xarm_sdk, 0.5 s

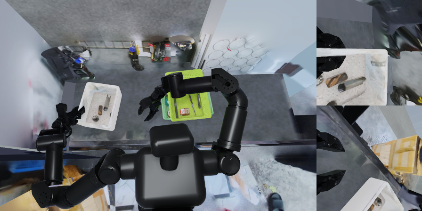R 290 127 145, -37 49 -79, 76 65 6, 46. L 384 539 94, 72 -18 -67, -22 -98 2, 16. Camera -7 31 1212, 32 0 -95, -4 -100 -1
right.set_servo_cartesian([290.3, 127.3, 144.8, 175.9, -37.7, 133.1])
right.set_gripper_position(378)
left.set_servo_cartesian([384.2, 539.5, 94.0, 178.0, -48.0, -11.2])
left.set_gripper_position(131)

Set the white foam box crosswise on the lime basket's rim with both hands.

right.set_servo_cartesian([290.4, 127.3, 144.8, 176.0, -37.7, 133.1])
right.set_gripper_position(381)
left.set_servo_cartesian([393.4, 462.9, 92.2, 177.2, -47.9, -24.8])
left.set_gripper_position(97)
